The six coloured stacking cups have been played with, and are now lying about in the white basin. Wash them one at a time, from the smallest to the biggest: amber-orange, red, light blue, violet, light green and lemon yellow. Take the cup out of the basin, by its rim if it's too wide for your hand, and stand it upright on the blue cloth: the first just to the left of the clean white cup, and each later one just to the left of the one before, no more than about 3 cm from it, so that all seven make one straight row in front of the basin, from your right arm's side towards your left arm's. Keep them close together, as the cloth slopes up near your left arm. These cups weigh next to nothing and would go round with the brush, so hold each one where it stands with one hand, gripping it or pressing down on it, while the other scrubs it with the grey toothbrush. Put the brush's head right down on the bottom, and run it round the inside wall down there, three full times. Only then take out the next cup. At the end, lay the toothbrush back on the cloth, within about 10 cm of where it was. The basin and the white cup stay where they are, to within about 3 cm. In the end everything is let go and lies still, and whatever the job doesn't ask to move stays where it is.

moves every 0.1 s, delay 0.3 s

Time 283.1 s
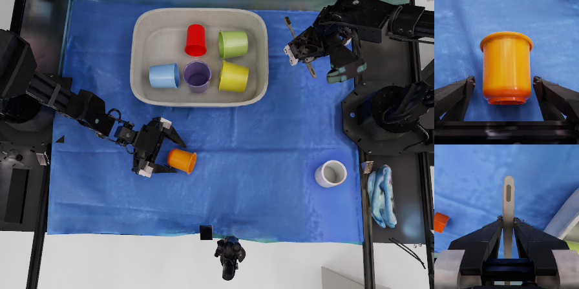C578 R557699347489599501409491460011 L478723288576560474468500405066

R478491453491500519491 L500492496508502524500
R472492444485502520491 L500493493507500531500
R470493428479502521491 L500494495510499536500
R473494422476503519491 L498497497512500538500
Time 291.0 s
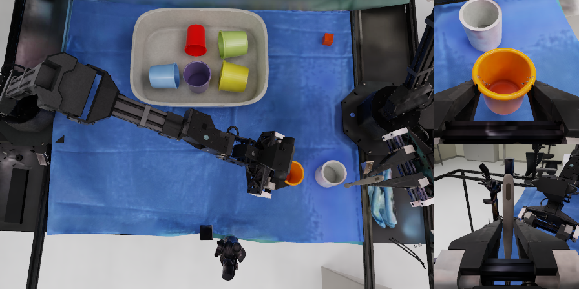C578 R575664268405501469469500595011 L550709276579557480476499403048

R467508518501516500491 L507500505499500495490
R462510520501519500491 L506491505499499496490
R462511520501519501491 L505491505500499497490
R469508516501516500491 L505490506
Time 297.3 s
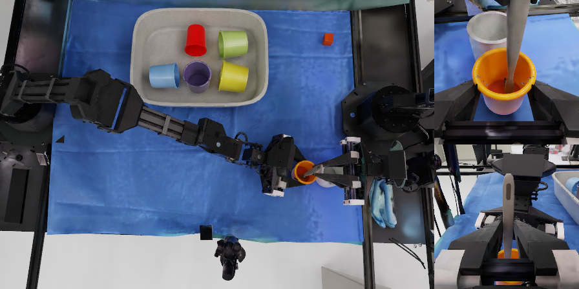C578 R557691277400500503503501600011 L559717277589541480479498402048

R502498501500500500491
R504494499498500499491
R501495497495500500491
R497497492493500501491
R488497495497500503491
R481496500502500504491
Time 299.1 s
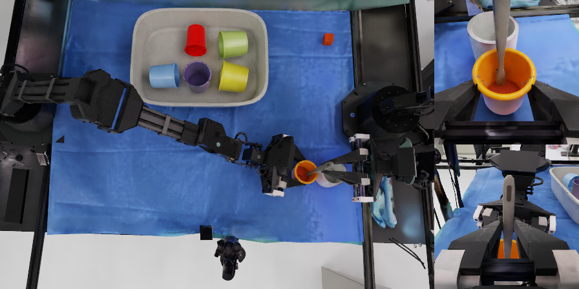C578 R561691278400503502503501600011 L559717277589541480479497402048

R488496506507499503491
R499495509509499502490
R513496509508500500490
R522496506505500498491
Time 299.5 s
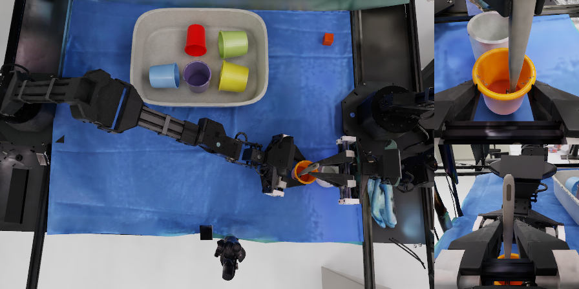C578 R554691278400500504504501600011 L559717277589541480479497402048

R525496499499500498491
R523496492493500499491
R510497488490500500491
R499497485487501501490
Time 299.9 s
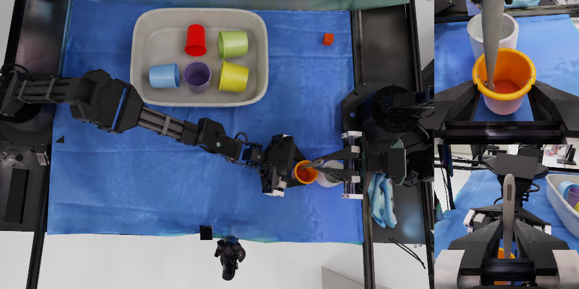C578 R558690280400502503503492600011 L559717277589541480479497402048

R485497487489501503491
R475497490492501505491
R474496498499500505491
R477496503504500504491
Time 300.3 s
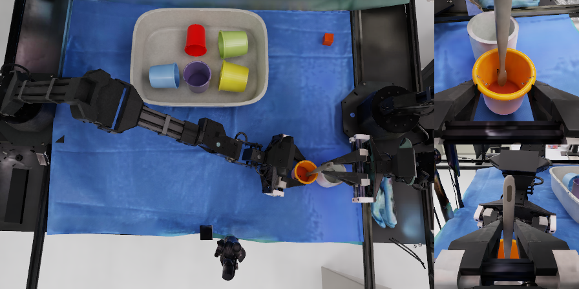C578 R561691277400503503503501600011 L559717277589541480479497402048

R490496507508499502491
R502495510510499501491
R515496508508500499491
R524496504504500498491
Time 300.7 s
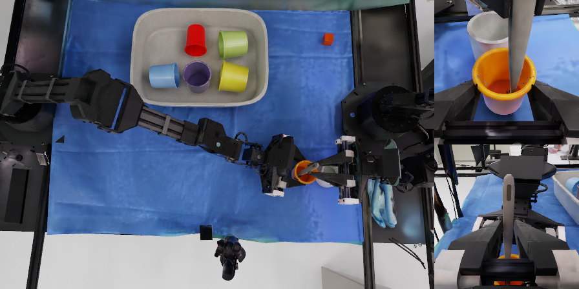C578 R553691278400500504504501600011 L559717277589541480479497402048

R524497498498500498491
R521497491492500499491
R508497487489500500491
R497498484487501502491
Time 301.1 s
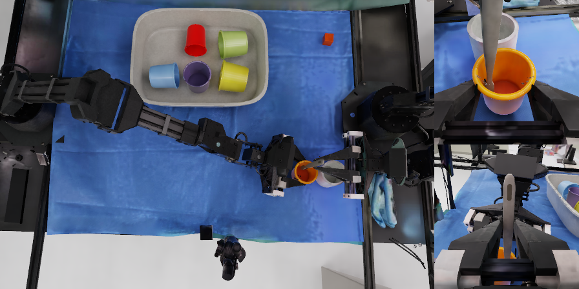C578 R559690280400502503503492600011 L559717277589541480479497402048

R483497487490500504491
R474496491494500505491
R475496499500500504491
R479495504504500504491
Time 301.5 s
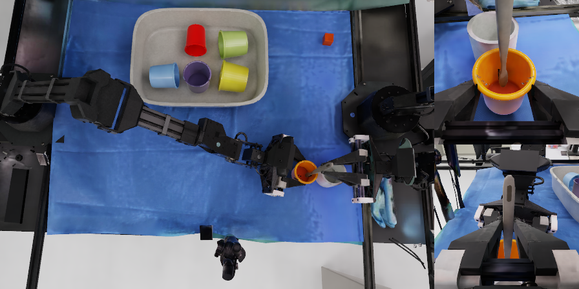C578 R561691277400503503503502600011 L559717277589541480479497402048

R492496507508500502491
R504495511510500501491
R517496507507499499491
R525496504503500498491
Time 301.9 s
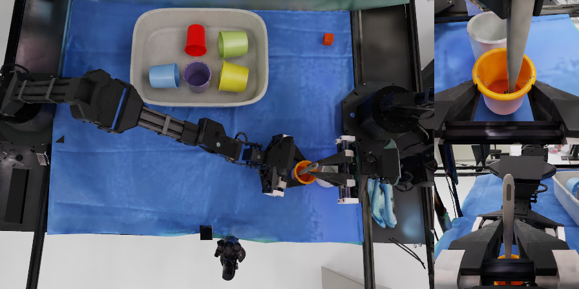C578 R553691278400500503503500600011 L559717277589541480479497402048

R522496496496500499491
R516497490492500499491
R508496492493501500491
R504496493494500501491
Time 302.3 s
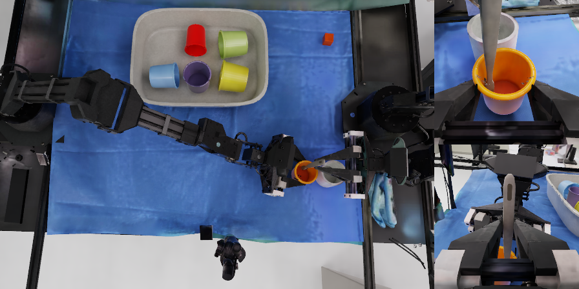C578 R559691280400502503502493600011 L559717277589541480479497402048

R502496494496500501491
R501496494497500501491
R501496494497499501491
R501496494497499501491
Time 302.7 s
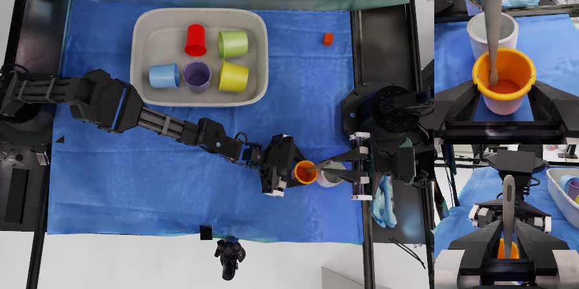C578 R562691279400504504504496600011 L559717277589541480479497402048

R501496495
R500497496
R500498498
hold
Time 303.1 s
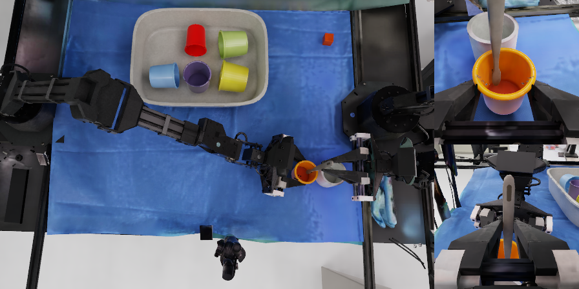C578 R562690279400504504504498600011 L559717277589541480479497402048

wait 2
R494500495500500502491
R487500492
R486494499
R488489507
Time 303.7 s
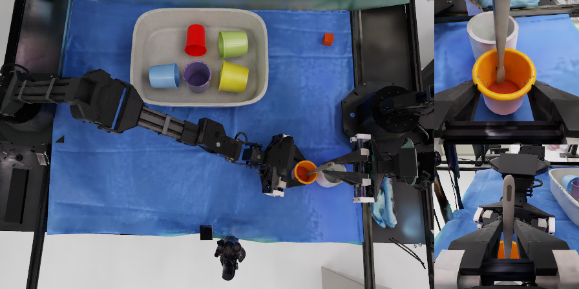C578 R562690278400503503503499600011 L559717277589541480479497402048

R493475507
R496464506
R498454506 L500500500500500500522
R498450505 L500499500500500500522
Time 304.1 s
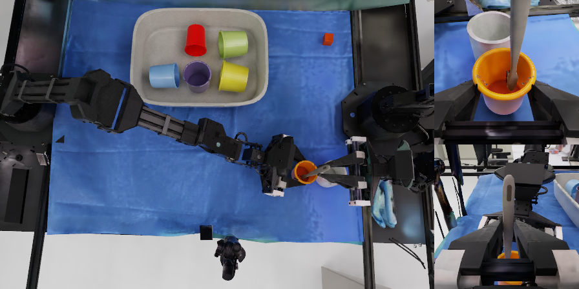C578 R558686276400501502502500600011 L559717277589541479479497402048

R510457501499495501491 L500499501500499500518
R522467498498490501491 L504489502
R529482496499486500491 L502488504499499497500
R528494497500486500491 L498488504
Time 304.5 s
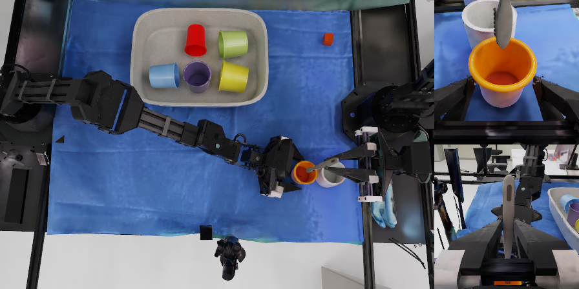C578 R558671278400501502502498600011 L558721277588544479478497402067

R517501500502492500491 L487483508
R507502500502496500491 L479475509500500497500
R501502500 L470454513501500497500
R500502500 L463440517502500497500
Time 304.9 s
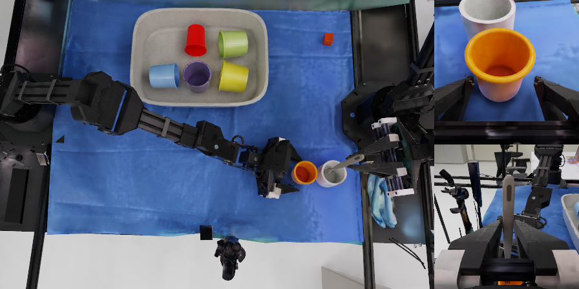C578 R567664277401501487487502599011 L556723277587544480479497402068

R500503500503500501491 L466441538516504501500
R500503500 L470451557529507505500
R500502499 L472463573537509509496
L473465579539510510500
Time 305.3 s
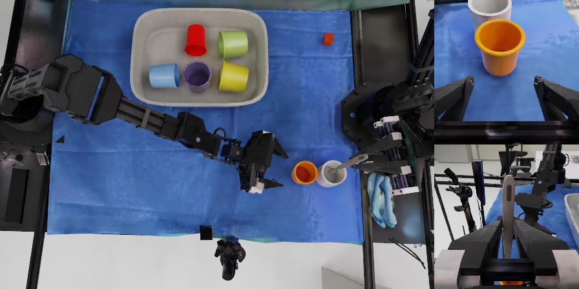C578 R568664277401501486486502599011 L544714280586547479477500403068

L471466575536512512500
L470463571532512513500
L467465567530512515500
L464467567530513516500
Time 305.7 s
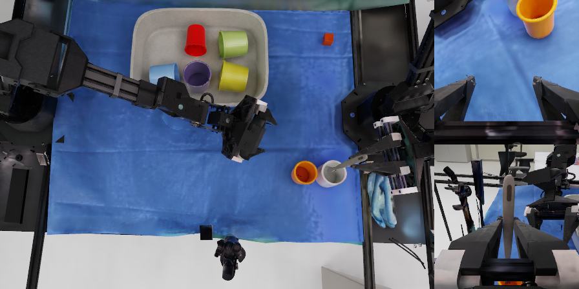C578 R568664277401501486486500599011 L533703302577563492460539417066

L460475566528514519500
L456480566527515521500
L452485564524515524500
L448489561521515526500
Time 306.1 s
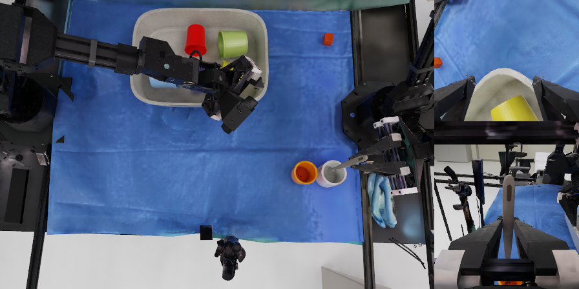C578 R568664277401501485485500599011 L521694325562578507436556447065

L445491557517516529500
L443491555514516530500
L448497549510515528500
L453501544507513526500
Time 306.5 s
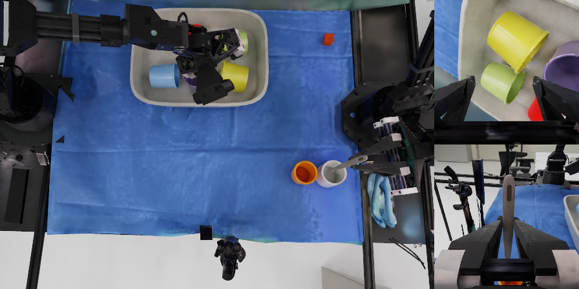C578 R568664277401501485485500599011 L504692347538590521411542480065

L472511531503507515500
L490521520501502506500
L498520510
L498514504
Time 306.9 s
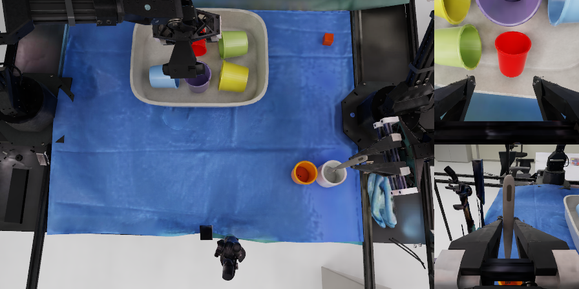C578 R568664277401501485485500599011 L486693363511595529401511502065

L497508503
L497507503
L497506502
L497507503
